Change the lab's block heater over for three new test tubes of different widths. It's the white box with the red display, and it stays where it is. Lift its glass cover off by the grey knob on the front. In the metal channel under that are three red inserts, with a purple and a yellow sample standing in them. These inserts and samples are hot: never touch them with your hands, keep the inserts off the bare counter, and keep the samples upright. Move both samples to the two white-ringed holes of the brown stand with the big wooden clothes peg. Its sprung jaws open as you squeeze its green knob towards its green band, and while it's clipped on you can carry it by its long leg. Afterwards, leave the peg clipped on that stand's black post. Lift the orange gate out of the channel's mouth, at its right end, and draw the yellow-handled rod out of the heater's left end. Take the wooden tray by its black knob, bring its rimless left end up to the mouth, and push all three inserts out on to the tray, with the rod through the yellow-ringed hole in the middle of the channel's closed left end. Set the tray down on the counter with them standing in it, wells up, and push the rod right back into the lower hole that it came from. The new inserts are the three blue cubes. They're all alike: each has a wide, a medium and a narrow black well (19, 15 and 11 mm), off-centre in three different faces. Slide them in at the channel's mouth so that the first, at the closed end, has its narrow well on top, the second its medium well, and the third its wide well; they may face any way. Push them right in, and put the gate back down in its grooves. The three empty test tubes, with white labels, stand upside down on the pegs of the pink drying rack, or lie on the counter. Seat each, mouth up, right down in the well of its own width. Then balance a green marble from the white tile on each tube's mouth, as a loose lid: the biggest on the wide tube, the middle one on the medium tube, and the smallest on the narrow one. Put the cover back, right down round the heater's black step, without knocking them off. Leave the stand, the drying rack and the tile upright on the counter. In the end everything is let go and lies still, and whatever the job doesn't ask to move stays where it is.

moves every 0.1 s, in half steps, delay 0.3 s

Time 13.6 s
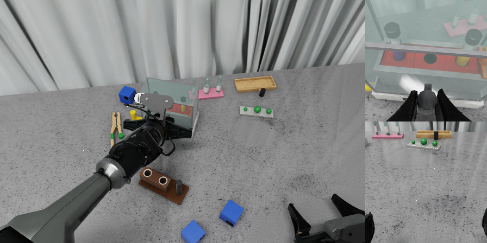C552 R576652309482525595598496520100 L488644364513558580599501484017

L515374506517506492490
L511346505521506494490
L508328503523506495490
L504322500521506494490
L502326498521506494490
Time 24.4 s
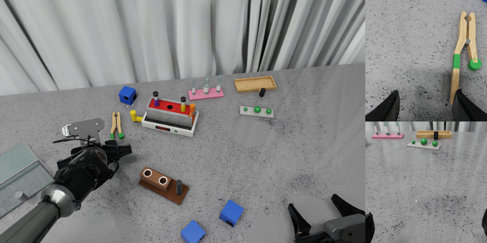C552 R576652309481525595598497520100 L444653346474569568595506530051

L543476531511514489500
L539472529511512489500
L539470529512512487500
L539470527514512488500
L539470529514512488500
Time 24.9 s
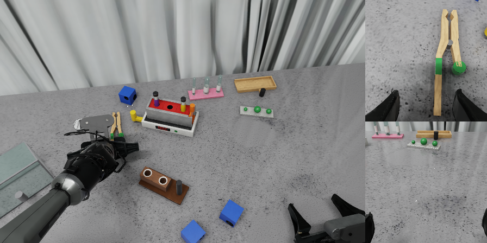C552 R576652309481525595598497520100 L448656351479570568597507523051

L533468524514510488500
L530464522514508488500
L528462518516506488500
L526462517516506488500
L524462517516506488500
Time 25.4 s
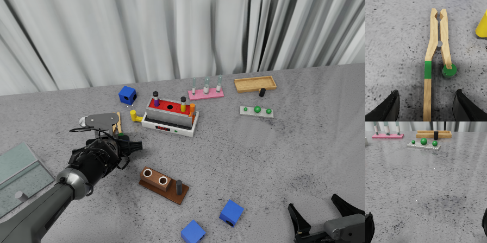C552 R576652309481525595598497520100 L451658353482572567598506519051

L524462515515506490500
L521466513513504490500
L513472508509502493500
L509482505507502495500
L506490503
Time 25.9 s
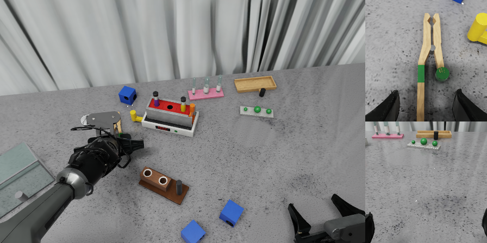C552 R576652309481525595598497520100 L452656354485570570598504517051

L504496500
hold
hold
hold
hold
